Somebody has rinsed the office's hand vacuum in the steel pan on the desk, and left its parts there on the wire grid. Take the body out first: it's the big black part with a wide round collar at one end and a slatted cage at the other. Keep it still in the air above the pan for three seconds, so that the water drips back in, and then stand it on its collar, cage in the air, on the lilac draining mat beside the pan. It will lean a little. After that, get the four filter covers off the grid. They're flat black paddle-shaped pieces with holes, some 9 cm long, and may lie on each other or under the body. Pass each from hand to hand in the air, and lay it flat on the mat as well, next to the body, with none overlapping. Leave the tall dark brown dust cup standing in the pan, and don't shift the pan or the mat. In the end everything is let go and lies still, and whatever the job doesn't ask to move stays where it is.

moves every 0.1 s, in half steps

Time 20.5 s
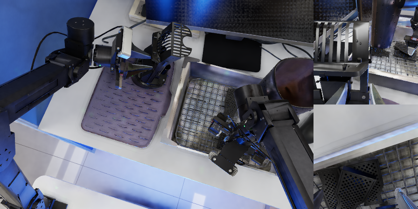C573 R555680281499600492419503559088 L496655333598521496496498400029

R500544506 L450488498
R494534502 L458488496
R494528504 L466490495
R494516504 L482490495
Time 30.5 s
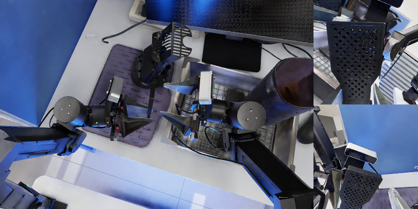C573 R506643302403489521519517597074 L496655295600497502500444417036

R486528507511518484505 L469536517505472530490
R464538505513518475507 L472550513505474536490
R464546505515518471505 L468558511506474540490
R474550503515514465506 L466560509506480542490
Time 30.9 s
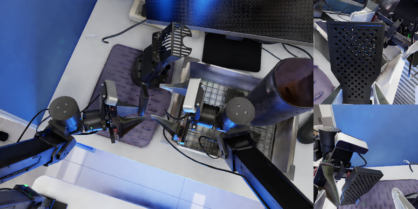C573 R501649302405501530530505595082 L490663298596518520527450418036

R480550501517512461500 L466558507506484544490
R490544496518506459505 L466554507504490546490
R494538496518502459500 L466548509504492546490
R502530496520500459500 L468540511502496546490
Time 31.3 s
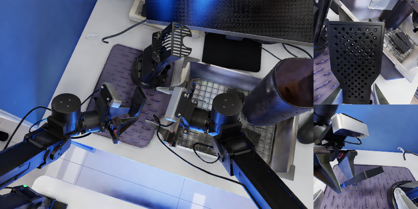C573 R499656302409521536533486593087 L484671301585544528546462420036

R506526496520498459500 L469534515500500546490
R514516495520494459500 L473522521500504546490
R518512495518490459500 L473516525498506546490
R524504495519488461500 L469516527496508546490
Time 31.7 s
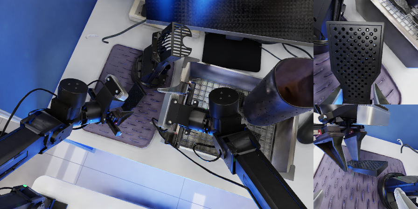C573 R501658302415539536523466591087 L479674306570566528554477419036

R530498495519488461500 L467518529496508544490
R532496495519486463500 L465520527494510542490
R534498497517486465500 L465518529494512540490
R538508493513484465500 L465516525493514536490
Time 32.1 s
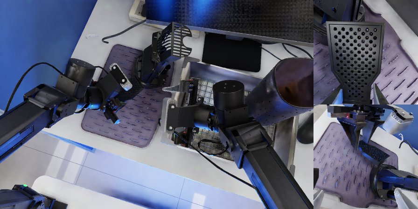C573 R507657302423553535506452587087 L473676314551583523555489417036

R540514490511484464500 L465516523493514534490
R544520488509482462500 L467516521493514530490
R546526486507480462500 L469516519493514528490
R545534480503478462500 L471514517491512526490
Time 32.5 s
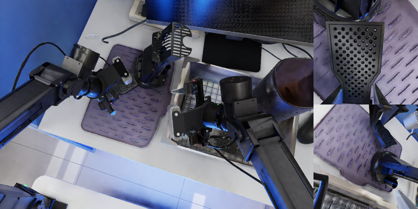C573 R515659301434568532485446583087 L468679319536592517550497414036

R545540478501476462500 L471512515491512524490
R545540476497476462500 L472512511491512520490
R545538474497474464500 L474512509491512518490
R547538470493472464500 L478512509491512516490
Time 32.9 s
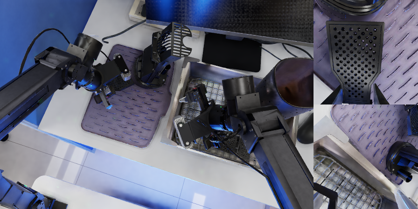C573 R524665297448582524460452578087 L463681323524596511545499411036

R549538468491470466500 L480510507493510514490
R549536466489470468500 L482508503492508512490
R547534464489468470500 L484506503492508510490
R547532462487468470500 L486506501492508506490
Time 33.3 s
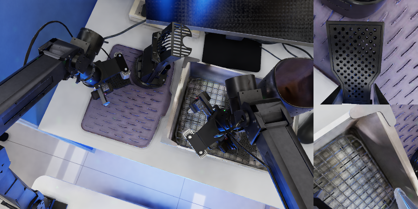C573 R533670293463592512437466570087 L460682325517598508541500409036

R547530460485466473500 L488506498494506506490
R546528458481466475500 L492504496494504504490
R546526458481466477500 L496502496
R531518469485478485500 L498500494
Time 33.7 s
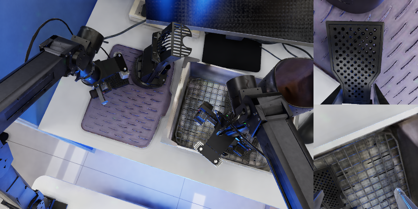C573 R541674287477597498420482558087 L459683326515599506540500408036

R525514471486480489500 L498500494
R525512473484480489500 L500500494
R527512471484478489500 L500500494
R519510475486486493500 L500500494
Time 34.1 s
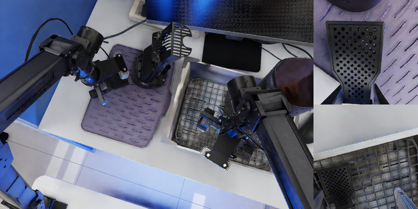C573 R545676284484598491413491548087 L458683326515599505539499408036

R515508479488488494500
R515508479488488494500
R515506477488488494500
R515506479488490494500
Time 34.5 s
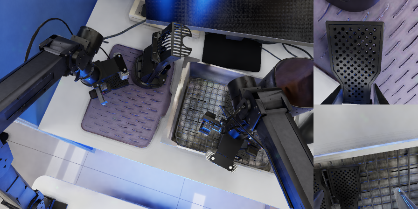C573 R547677282489598486409495542087 L459683325515599505539498408036

R515506479488490494500
R515506479486490495500
R511504482488492496500
R505504484490496498500
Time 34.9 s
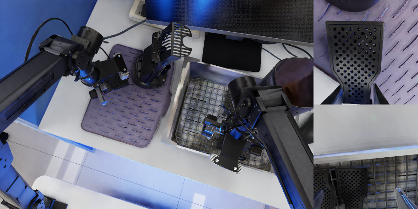C573 R549677281492598482407499537087 L459683325515599505539498408036

R501504486492498498500
R502504488494500498500
R504504488494500500500
R502504490494502500500
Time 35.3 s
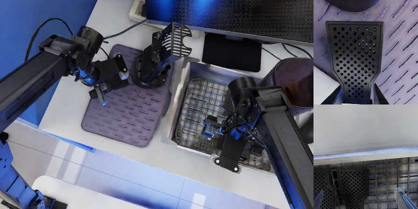C573 R550677280493598481407500536087 L459683325515599505539498408036

R500502490
R500500494
hold
hold
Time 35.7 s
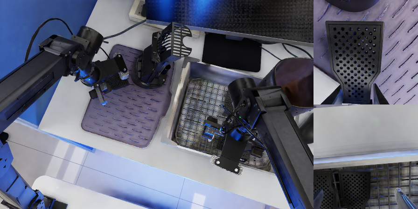C573 R550677280493598480407501536087 L459683325515599505539498408036

hold
hold
R500524498500498500492 L500520502
R500548494500496500492 L500540500
R500554498500496500495 L502546504
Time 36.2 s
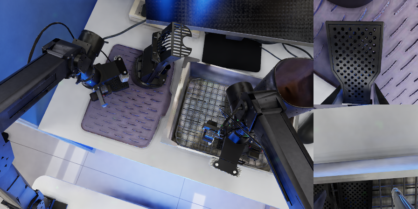C573 R550683278493597478407501536080 L458687324515599503539497408036

R500546502 L502540506
R500532504 L502528508
R502524502 L502522506
R502514504 L502512506
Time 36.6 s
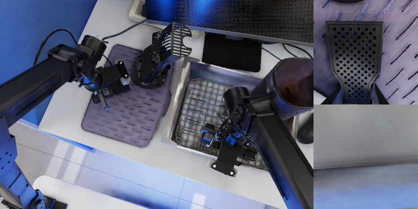C573 R550689278493597478406501535080 L458692325515599504539498408036

R500506504 L502506504
R500502504502498500460 L502502504502500500514
R500500502502498500460 L502502502502500500514
R500500502502498500470 L502502502502500500510
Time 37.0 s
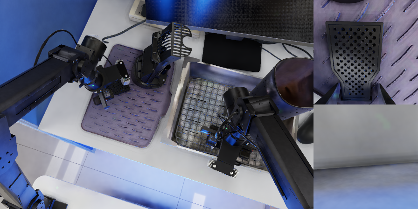C573 R550689278493597478406501535052 L458693325515599504539498408048

R500502502502498500485
R502502502502498500485
R502500502502498500485
R496464508502506500490 L520462489506494494500
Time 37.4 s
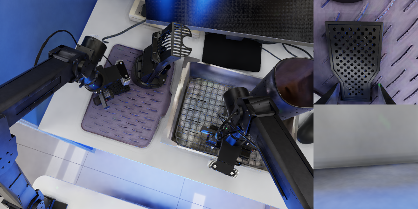C573 R550688278493597479406500535052 L459692325515599505539499408048

R492428512502516502490 L541424474510488488500
R488434510500524502490 L554426460511484484507
R482460501498528504490 L556456452507482480507
R482480501496532504490 L554476450505480480500
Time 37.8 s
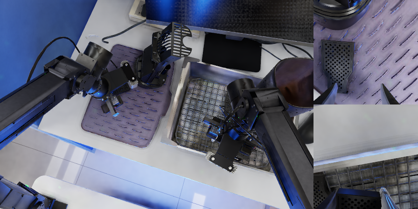C573 R548680281489598482412499547052 L469682317524596514546501411055

R486486501498522504490 L535482475505486486500
R484484503498522504490 L537478475505484484505
R480482505498528504490 L541478464505482480505
R478480507498530506490 L548472458507482478500
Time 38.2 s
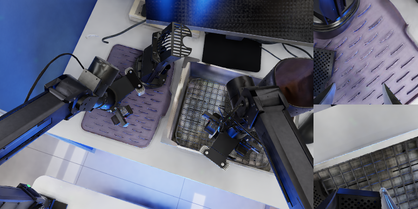C573 R545678282485597483420497559052 L477678310534592520553499415059

R476480505498532508490 L549470460507480474500
R476478507496536508490 L548470458507476472500
R478478507498530506490 L539474468505480476500
R476476507496534508490 L539470470505478472508
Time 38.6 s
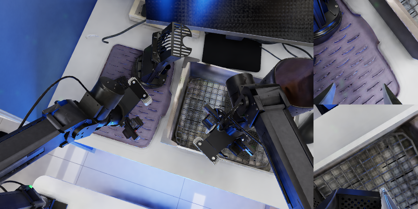C573 R542675284479597486433496574052 L485673301546585527561492421061

R474474507494538510490 L543466464505476468508
R478478505496528508490 L533472475505482476505
R478476503494530508490 L531470481503480474500
R474472505494538510490 L531466475503476468500
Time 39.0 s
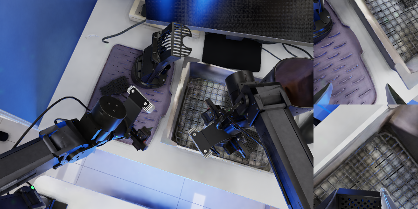C573 R539673285473595488448496585052 L492669294556575534567483428067

R468466507493544514490 L539456468503474462500
R466466509491544514490 L537450475502472460500
R468464509489544516490 L531448481502472460500
R468464507487544517490 L527446485500472458500
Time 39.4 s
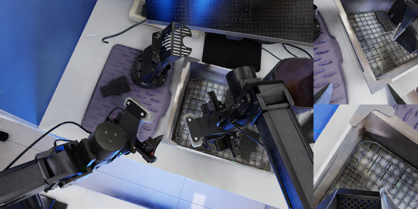C573 R534668287463593492473497596052 L498661287567560544571467437067

R470464505487542519490 L526444491500472458500
R470462503485542519490 L524444493498470458500
R470460503485542519490 L520442495498470460500
R472458505483542521490 L516442497498472460500
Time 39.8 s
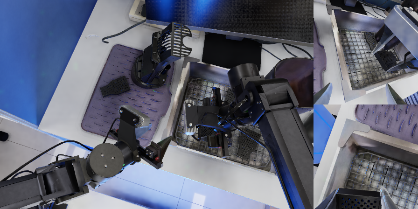C573 R530663288453588494498505600052 L503652284572544554569449448067

R472458505483540521490 L512444502496474458500
R474456503481538523490 L512446504494474456500
R476454501479538523490 L512448506494476456500
R476454501479536523490 L512448506494478456500
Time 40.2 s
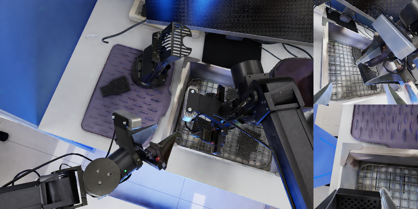C573 R526658289443582497520518596052 L506643283573527562560431459067

R478454501479536525490 L510454506492480456500
R478452503477536525490 L510456506490480456500
R478450507477534527490 L508458508490482454500
R480450509477534527490 L506460510490484454500
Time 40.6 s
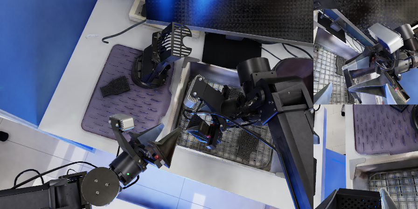C573 R523651290432574499536534587052 L508636283572511569543415469067

R480452511477534527490 L502460512490484454500
R479450515477532527490 L502462512490486454500
R479446519477530527490 L500466512490486454500
R481446519477530527490 L498468512490488454500
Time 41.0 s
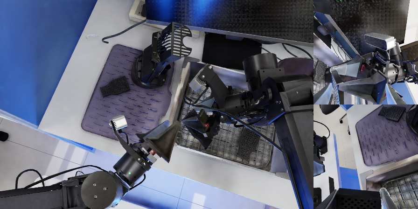C573 R520644292424564504547551572052 L509631285567497574521405477067

R481450519475530529490 L494470512492490452500
R483450521473528529490 L493470514492490452500
R483444519473526531490 L489474514492492454500
R483442519473526531490 L487476515492492456500
